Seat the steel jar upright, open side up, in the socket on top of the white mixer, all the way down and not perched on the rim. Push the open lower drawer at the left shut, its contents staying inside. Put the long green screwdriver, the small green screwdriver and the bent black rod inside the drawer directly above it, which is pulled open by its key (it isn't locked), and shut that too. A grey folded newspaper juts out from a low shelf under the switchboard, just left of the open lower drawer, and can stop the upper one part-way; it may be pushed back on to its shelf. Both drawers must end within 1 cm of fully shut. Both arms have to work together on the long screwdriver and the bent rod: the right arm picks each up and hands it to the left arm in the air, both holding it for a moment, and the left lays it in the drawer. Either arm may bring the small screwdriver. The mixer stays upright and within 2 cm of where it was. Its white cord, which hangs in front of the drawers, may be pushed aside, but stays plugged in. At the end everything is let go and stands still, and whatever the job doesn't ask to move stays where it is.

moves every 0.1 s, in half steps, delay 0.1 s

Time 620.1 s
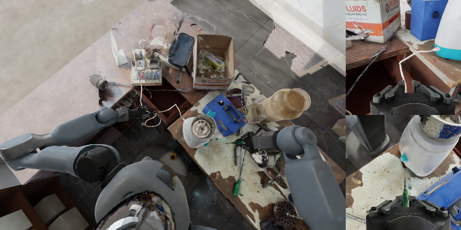C578 R577696257476597502497498600011e598603169 L478738308583552518521501402017e352656247

R487436532499524498490 L583400490510530503500
R487434540499524498490 L580404490509530506500
R484434542499522498490e472446529 L580402490511530504500
R484440545499524496490e467442532 L580404490511530504500
R484444545498526494490 L580406493510530507500
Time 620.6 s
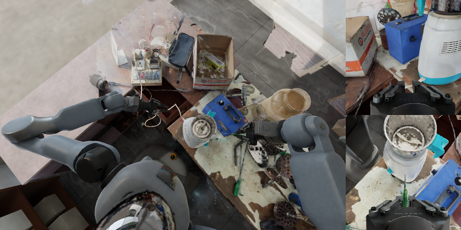C578 R571678267477597505521500598011e592591175 L500712305583556497491509401017e358650270

R475452546499524496490 L578406494510528507500
R469454548501522494490 L577406492510528507500
R460462550501522492490e457450540 L575408493510528510500
R455468549500522490490e448444544 L573408497510526510500
R454484542499518488490 L572406496508524511500
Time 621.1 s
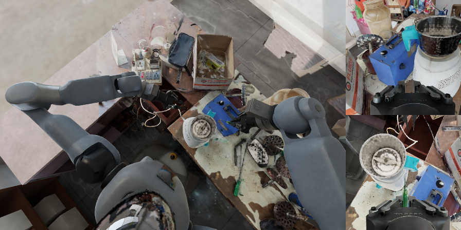C578 R560668279484598508541500591011e584581184 L520688302575564481465514408017e375631298

R452496539502516489490 L571408491508522514500
R454502532502512489490e449460536 L566406485506518521508
R456502525501510492490e442454533 L562408479500514527508e618364526
R476502518500508493490 L548428484500508520508e592386506
R484502512500506493490 L530452497501502514500
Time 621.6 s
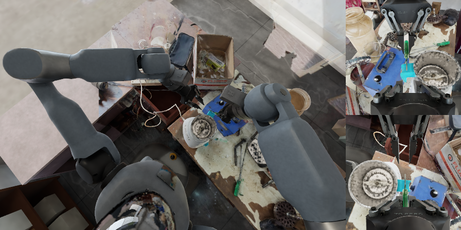C578 R549668287491599510551496586011e573572193 L534668296559576471449507415024e398606311

R493500510e473482510 L511480502499500508500
R498498504e480484503 L507490502e509482496
R507498500 Le502490496
R506498501
R504500502
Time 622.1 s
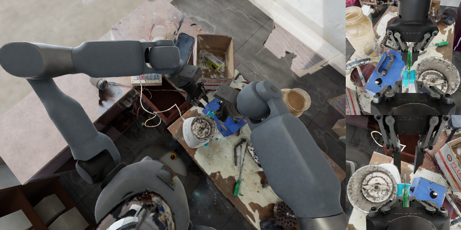C578 R548668288494599510552495585011e569569195 L537664296555578470448504415026e405597310

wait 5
L509512496
L520526490
L521532484500502500494
L519528486500502500494e531472494
L516522488498500501494e527464490
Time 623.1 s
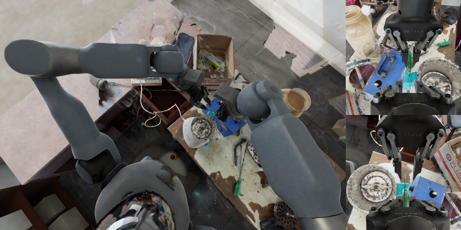C578 R548668288494599510552494585011e569569195 L541669293555578470448504415022e409595311

L511520494
L506512498500500500479
L500506497500500500480
L500504500500500500489e506478488
Le509474486
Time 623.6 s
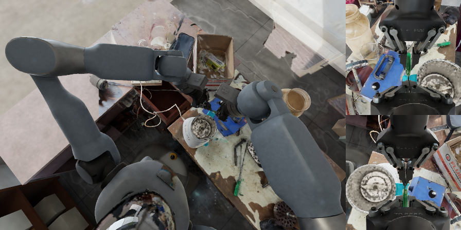C578 R548668288494599511553494585011e569569195 L543671292555578470448504415002e413591310

hold
hold
hold
hold
hold
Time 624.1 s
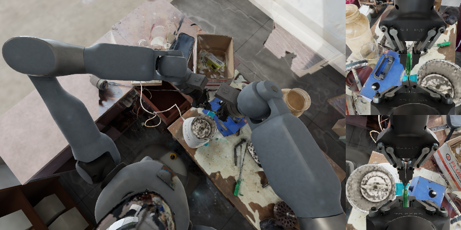C578 R548668288494599511553494585011e569569195 L543671292555578470448504415002e414589309

hold
hold
hold
hold
R499498498500500500521
R499498498500500500521
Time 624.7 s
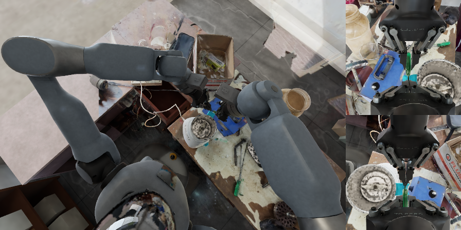C578 R548668288494599510552494585013e569569195 L543671292555578470448504415002e414588308

R500498500500500500517e470478500
R506500501500500500505e461474502 L502496493e506484491
R512482499 L488482504500500500498e487482482
R507466500 L470472517500496500498
R513470490504504502500 L467510550503480500498
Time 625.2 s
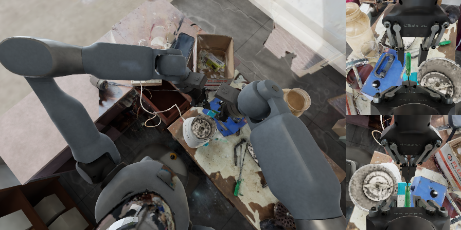C578 R548666287494599509552495585031e565566194 L541670294555579471449504414002e413587307

R521484482506508505500e481478462 L467556570504468502498
R528508461504512509500e489482448 L467586575504464505498
R539520455506514508500 L470590560502466506498e495508504
R538540451508514511500 L465596549500472507498e504506505
R532552453508514511500 L460598543502478506498
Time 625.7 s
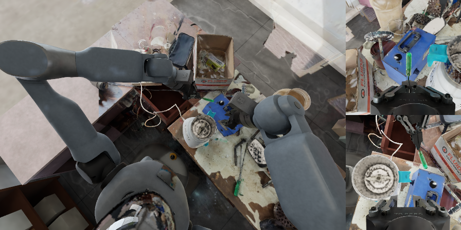C578 R557667279490598517561492579031e568565182 L532689313557582493477508403003e405593308

R530560450507516512500e507502452 L458602537501482504498
R528560451507516512500e502500456 L454606529499486506498
R534558452507516510500 L453604528499486506498
R531558454508516511500 L454604525502488506498
R528558451508518511500 L450604520502492506498
